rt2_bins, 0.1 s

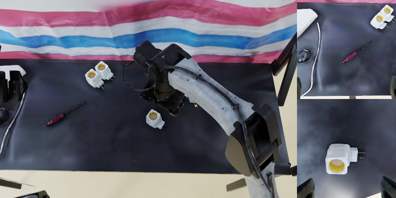R 308 -26 116, -4 5 -100, -50 -87 -2, 73. L 278 356 310, 47 -1 -88, 0 -100 1, 98. Camera 1 -8 877, 39 3 -92, 2 -100 -2

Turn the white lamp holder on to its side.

0 129 130 126 129 129 127 68 128 128 128 128 128 128 0
